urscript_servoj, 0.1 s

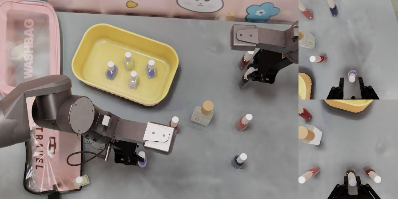R joints 100 35 -127 -67 50 11 57, 510 -174 91, 0 34 -94, 100 0 0, 16. L joints -94 54 110 -122 -46 36 -39, 295 63 117, -7 -47 -88, -99 16 0, 29. Camera 147 30 966, 30 3 -95, 10 -99 0
servoj([1.7403, 0.6034, -2.2141, -1.1753, 0.8690, 0.1958, 0.9910]) # right
rq_move(198) # right
servoj([-1.6426, 0.9446, 1.9260, -2.1231, -0.8079, 0.6298, -0.6886]) # left
rq_move(149) # left

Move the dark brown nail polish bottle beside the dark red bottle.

servoj([1.7250, 0.5981, -2.2159, -1.1682, 0.8660, 0.1880, 0.9777]) # right
rq_move(238) # right
servoj([-1.6426, 0.9446, 1.9261, -2.1247, -0.8079, 0.6311, -0.6872]) # left
rq_move(146) # left
